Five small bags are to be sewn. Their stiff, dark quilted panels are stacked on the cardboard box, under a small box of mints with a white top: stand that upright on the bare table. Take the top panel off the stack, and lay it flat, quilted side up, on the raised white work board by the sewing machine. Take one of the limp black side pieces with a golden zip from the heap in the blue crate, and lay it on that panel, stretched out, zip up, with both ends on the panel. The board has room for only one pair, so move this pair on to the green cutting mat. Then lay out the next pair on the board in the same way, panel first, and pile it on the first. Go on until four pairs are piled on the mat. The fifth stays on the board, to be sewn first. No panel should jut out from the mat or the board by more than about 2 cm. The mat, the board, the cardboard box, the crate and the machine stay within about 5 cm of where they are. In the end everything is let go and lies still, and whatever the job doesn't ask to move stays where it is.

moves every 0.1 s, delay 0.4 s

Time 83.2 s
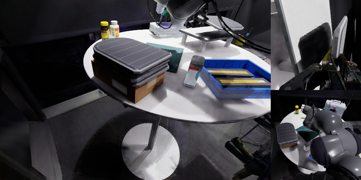C539 R588531426585540536541409503016e598461312

R502517503492502500490
R503515501493502501490
R504511500494502501490
R505510499494502501490
R506509499495502501490
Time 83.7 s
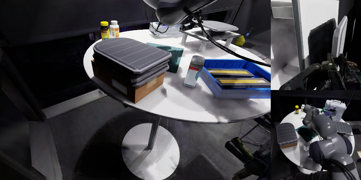C539 R586537431586540531537408514016e596478317

R506510498495503501490
R506510498495503501490e506513506
R506507498495502501490
R506505499495502501490e506506506
R507503500495502501490
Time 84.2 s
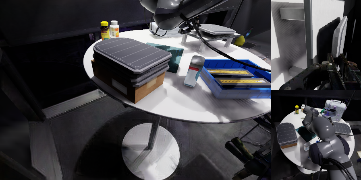C539 R586541432587540531537408516016e595483318

R507502500496502501490
R507503499496501501490e505501504
R507503499495501501490
R506503499496501501490
R504502499497501501490
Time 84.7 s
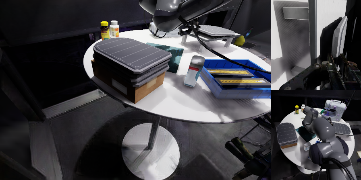C539 R586542432587540530537408516016e595486318

R502503499
R499503498
R498503498
R498503498
R498503498
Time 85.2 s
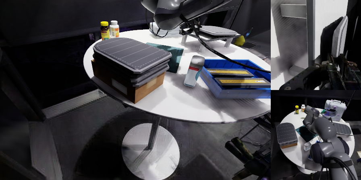C539 R588542432587541527537409518016e597486319

R498503499
R498502499
R498502499
hold
hold
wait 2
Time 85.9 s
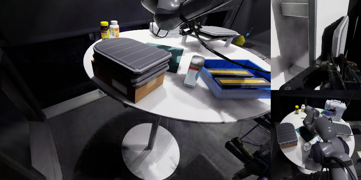C539 R588542432587541527537409519016e597486319

R499500500500500501514
R499500500500500501511
R499500500500500501511
R502498502
R502498502
R502498502
R502498502
R502498502
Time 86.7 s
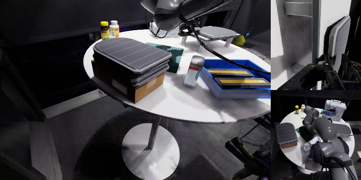C539 R587543431587542527538410520027e597487319

R502498502
R502498502
R502498502
R501498500499500503500
R499499499497500506500
R493499496497500506500
R487499492497500504500
R480495488498500502533
R475492486498500501533
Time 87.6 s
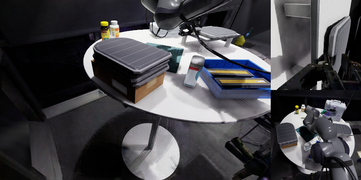C539 R587543432586543527539410519027e597486320

R475486475501505503530
R477483465503510505521
R484486468503511504511
R489484465504513505500
R493483462505515507500e501470494
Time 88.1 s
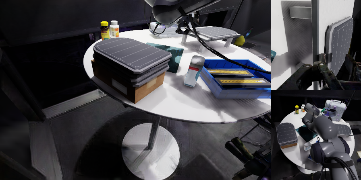C539 R583542430583549526545413519045e597485319

R496483455506518508500
R498482449507519509500
R503483444507521509500
R507484441507522509500
R510487452505516506500
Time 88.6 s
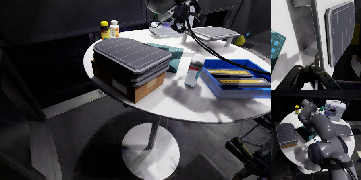C539 R576538420582555518555417508061e595482317

R514489451505516506500
R515493449507517507500
R513496459506513505500
R515497457506514506500
R515498453508516508500
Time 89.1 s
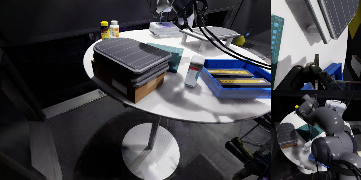C539 R575533405576565504565425486061e599465314

R517500448509518510500
R520499445510520510500
R522498444510520510500
R523498444511521510500
R524500445511521511500
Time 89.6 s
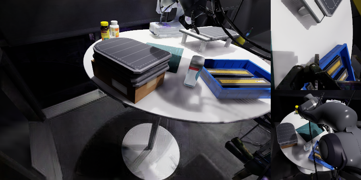C539 R578534392568573493567435466061e606449310

R524501446511520511500
R524502448511520511500
R523502450511520510500
R522503452511521510500
R521503454511521511500
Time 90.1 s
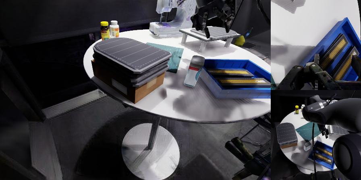C539 R582535376552584485563450440061e618433300

R520503456512521511500
R521503458512520511500
R520502460512520510500
R519502462511520510500
R515500471509514507500
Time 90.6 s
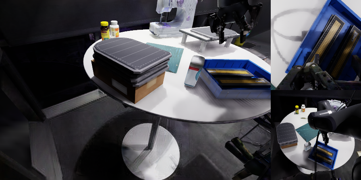C539 R588537362534593483549468419061e628421286

R514499474508513507500
R511500477508513507500
R510500480507512506500
R510500481507511505500
R508499483506509504500
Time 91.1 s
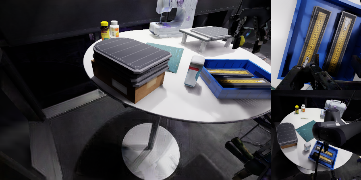C539 R593539351516598488529484406061e636414269

R507499484506508504500
R506499485506508504500
R505499488504505503500
R505499488504505503500
R505499489504505503500
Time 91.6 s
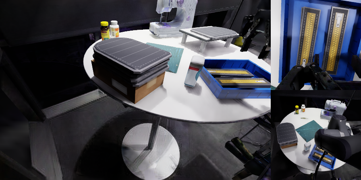C539 R595540345506600494514493401061e640413259

R504499491504504502500
R503498492
R502498493
R500497495
R500498495
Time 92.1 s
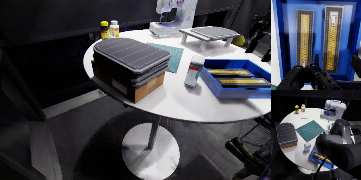C539 R596541343500600498504498400061e642413253

R499498496
R499499496
R499499496
R499500497
hold
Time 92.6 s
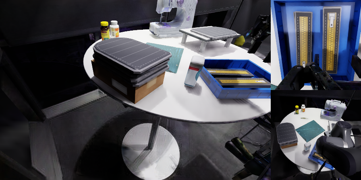C539 R597541342499600500502500400061e643413251

hold
hold
hold
hold
R501511501
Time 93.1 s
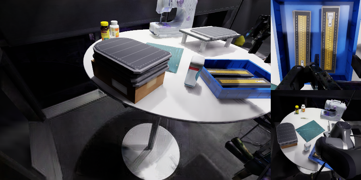C539 R597540341499600500503500400061e643413250

R500522501
R500535501499499500500
R499543502
R498543503
R497539503
R497532504
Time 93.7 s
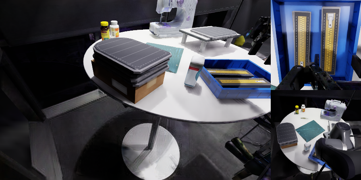C539 R597541341500600501504501400061e643413250

R497526504
R497521504
R497517503
R498513503
R498512503
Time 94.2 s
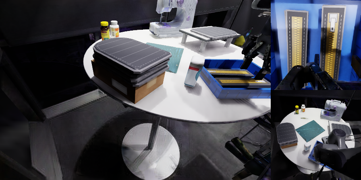C539 R598555340500600500505500400061e639413261

R498512503
R499513503
R499514503
R499511502
R499509502
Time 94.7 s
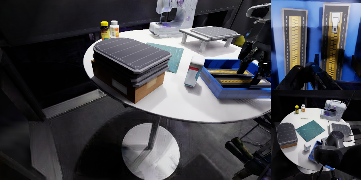C539 R597559340500600500505500400061e637414265

R499506503
R499505503
R499504503
R499504503
R499504503
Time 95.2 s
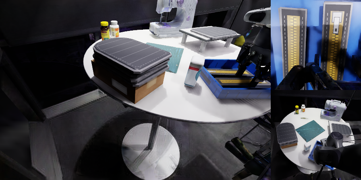C539 R597562340500600500505500400061e636414268

R499503502
R499502503
R499501503
R500500503
R500499502
hold
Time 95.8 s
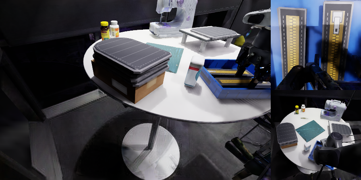C539 R597563340500600500505500400061e636414269

hold
hold
hold
hold
hold
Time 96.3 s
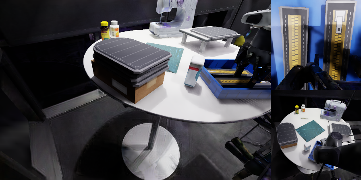C539 R597563341499600500504500400061e636414270

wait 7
R501500499500500500460
R501500499500500500460
R501500499500500500460
R501500499500500500460
R501500499500500500460
R501500499500500500460
R501500499500500500460
hold
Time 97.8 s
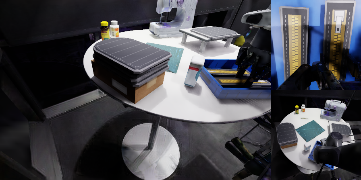C539 R597563341499600500504500400043e636414270

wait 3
R501490499
R501481499
R501467499
R499455501
R498454501
R496458502
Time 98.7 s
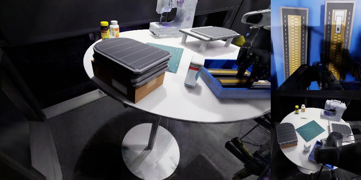C539 R597563341500600499504499400043e636414269

R495472501
R495484501
R494493501
R494498501
R494499501
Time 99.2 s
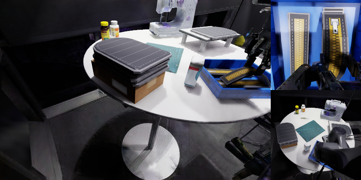C539 R598550341502600500504500400043e640413258

R494499501
R494499501
R495499502
R496499502
R497499501
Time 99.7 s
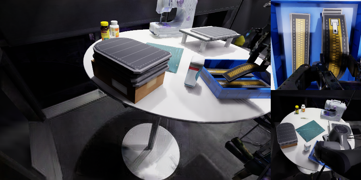C539 R598548341501600500504500400043e641413255

R497500500
R498501500
hold
hold
hold
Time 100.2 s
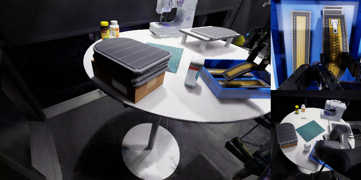C539 R597547341499600500504500400043e641413255

hold
hold
hold
hold
R501497503500504500490
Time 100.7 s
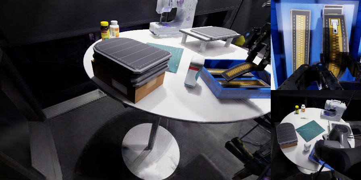C539 R597548341499600500505500400043e641413256

R502495505500509500490
R503491510500517500490
R504489513500523499490
R506487516500527499490
R507486518500528499490
R508486520500529499490
R507487521500529499490
R507487522500529499490
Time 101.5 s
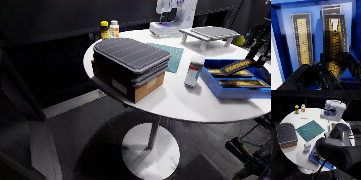C539 R597546343499600499493499400043e641413256

R507488523500530498490
R507488525500530498490
R508488526500529498490
R509488528500529498490
R509488530500529498490
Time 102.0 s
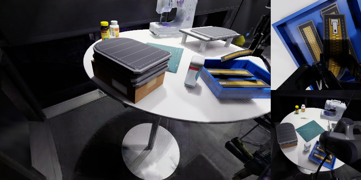C539 R599540350498600500457499410043e641413257

R509488531500529497490
R510489533499529497490
R510489534499529497490
R511489536499529497490
R511490538500529497490
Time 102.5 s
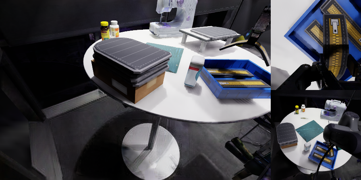C539 R600534359497600500428498431043e640413261

R511490539500529497490
R511491540499529497490
R511491541499529497490
R511491543499529497490
R511492544499529496490
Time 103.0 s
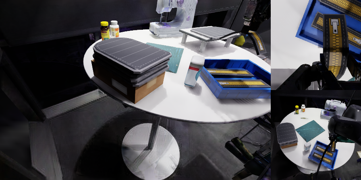C539 R602529371497600500408497461043e640414268

R511492546499529496490
R510493547499529497490
R510494548499530497490
R511495549499530497490
R511496550499530497490
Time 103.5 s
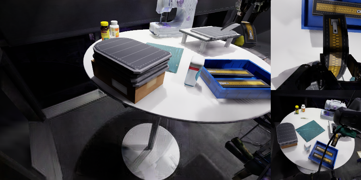C539 R604524385497600501400497495043e639416277

R510497551499529497490
R510499552499529497490
R510501552499529497490
R509504553499529497490
R508505553499529497490
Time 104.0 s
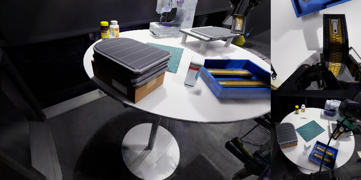C539 R607521401497600501405497530043e638420289

R507509552499530497490
R506512551499530497490
R505517548499529498490
R504521546499529498490
R503526538499526499490
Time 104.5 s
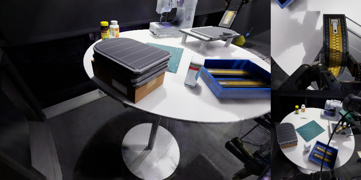C539 R610521418498600500421498561043e637428303

R502529532499523499490
R501532522499517499490
R501532515499512500490
R500524510500508500490
R501520508501506500490
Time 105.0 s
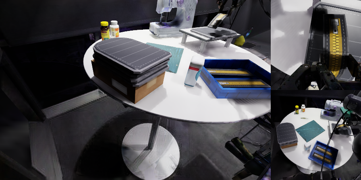C539 R612527432500600500445500583044e634440315

R501517507502505500490
R501516506502504500490
R501516505502504500490
R501514504501504500490
R502513503501504500490
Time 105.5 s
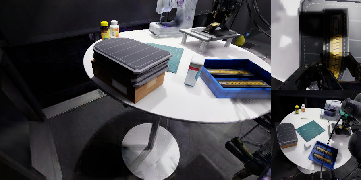C539 R612537436500600498453502588044e633447321

R502513503501504500490
R502513503502503500490
R502513503502503500490
R502510502502503500490
R502508501501503500490
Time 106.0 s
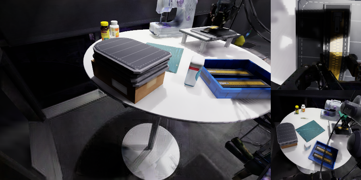C539 R612541436500600498454502589044e633449322

R502505501501503500490
R502504501501503500490
R502504501501503500490
R502504501501503500490
R502504501501503500490
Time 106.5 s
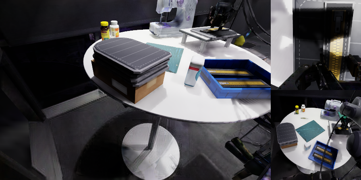C539 R612544437500600498454502589044e632450323

R501503500
R501502499
hold
hold
hold
hold
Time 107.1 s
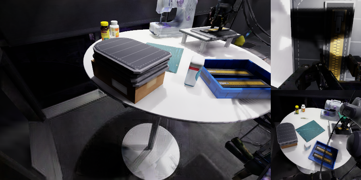C539 R612545437500600499456501590044e632450323

R500500499500500500515
R500500499500500500515
R500500499500500500515
R500499499500500500508
R500497500
R500497500
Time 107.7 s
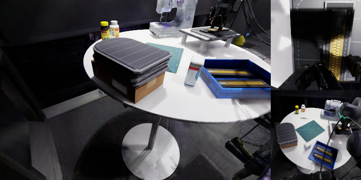C539 R612545437500600500456501590047e632450323

R500497500
R500497500
R500497499
R500498499
hold
R500488498
R500478498499501501500
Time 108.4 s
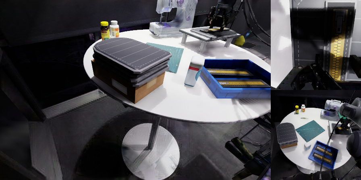C539 R612545437500600500456500590059e632449323

R502472493498505507500
R504470488497510512500
R507474484496514517500
R510479480495516519500
R509484477494517520500
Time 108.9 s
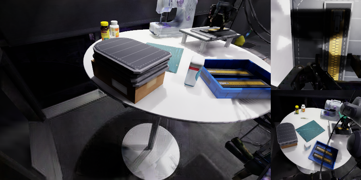C539 R612542437499600500457499590059e633448322

R507486477494517520500
R504489477494518519500
R503490479494518519500
R502492480494519518500
R502493482495519518500
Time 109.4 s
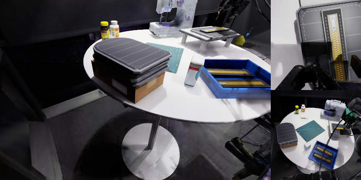C539 R615533434478598499475495597059e639441317

R503495483495520518500
R503496483494520517500
R504497484494520517500
R503498485493520516500
R503499486493521516500
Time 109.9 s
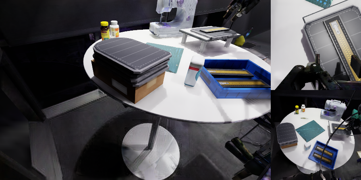C539 R617530427457590499497500600059e645436313

R503500487493521515500
R503500487493521515500
R503501488492521515500
R502501488492521515500
R503502489491521514500
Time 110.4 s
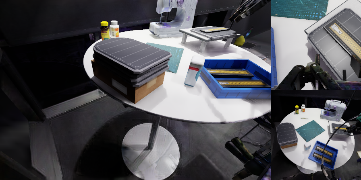C539 R619530422439579506522510597059e650431308

R502502490491521514500
R502502491491520514500
R502503492491520514500
R502503493491520514500
R502504494490521514500
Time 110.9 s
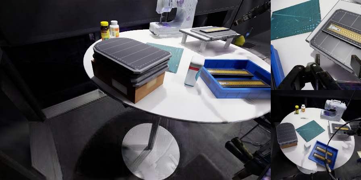C539 R621532417426565518546528584059e653428304

R502503495490521514500
R501503496490520514500
R501503496490520514500
R501503497490520514500
R501503498490520514500
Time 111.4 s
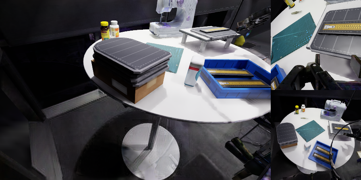C539 R622535414422555530558546568059e654427302

R501503499490520514500
R501503500490520515500
R500503501490520515500
R500502502490519515500
R500502503490519514500
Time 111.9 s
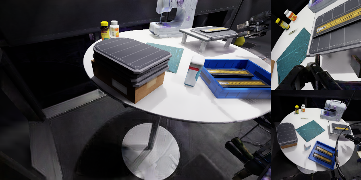C539 R623539412423544546563566541059e655426300

R499501504491519514500
R499501506491520515500
R498500506491520515500
R498500507491520515500
R498500508491519515500
